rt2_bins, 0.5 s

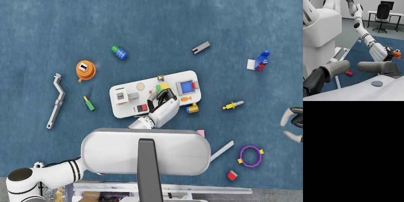R 258 -305 289, -26 96 -10, 96 27 6, 12, tips 0 97 118, -16 110 148, -14 79 81, -30 80 71, -46 83 61. L 389 17 84, 69 17 -71, 23 -97 -2, 11, tips -2 94 117, 21 109 144, 18 80 82, 34 81 71, 54 79 71. Camera 199 41 1120, 15 0 -99, 1 -100 0

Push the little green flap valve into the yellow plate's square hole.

0 128 128 128 128 128 128 211 128 128 128 128 128 128 128 128 128 128 128 128 128 128 128 126 126 124 128 133 126 255 128 128 128 128 128 128 128 128 128 128 128 128 128 128 128
